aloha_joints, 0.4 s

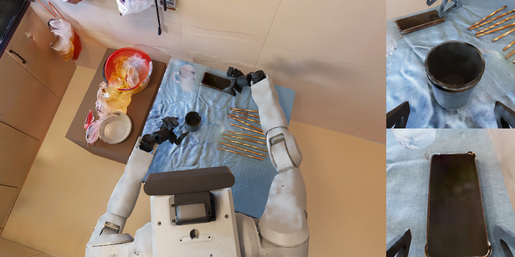R joints -37 -24 28 43 1 -4 61, 747 -241 43, 32 67 -67, 90 -44 -1, 89. L joints -3 23 -23 -102 3 24 36, 508 22 103, 47 -74 -48, -85 -53 -1, 89. Camera 78 -6 1330, 32 -2 -95, -10 -99 -1
[-0.051, 0.397, -0.395, -1.789, 0.044, 0.416, 0.629, 0.99, -0.644, -0.427, 0.491, 0.745, 0.012, -0.071, 1.056, 0.99]

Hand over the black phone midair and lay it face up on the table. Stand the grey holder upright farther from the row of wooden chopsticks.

[-0.017, 0.355, -0.425, -1.744, 0.026, 0.428, 0.615, 1.00, -0.695, -0.386, 0.506, 0.622, 0.028, -0.001, 1.053, 0.98]
